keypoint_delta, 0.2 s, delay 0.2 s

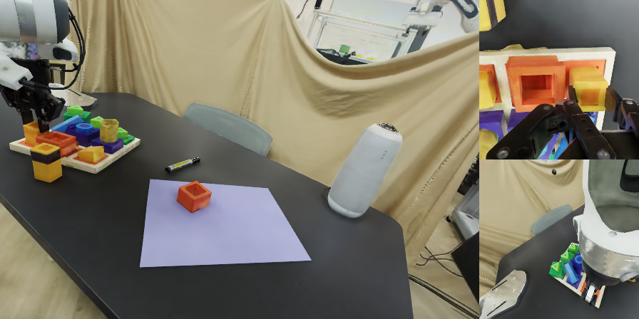R -420 278 542, -9 98 18, -99 -11 11, 34. Camera 347, 11 41 90, 97 -25 0

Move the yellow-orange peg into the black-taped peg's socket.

R499505503468496504533503497
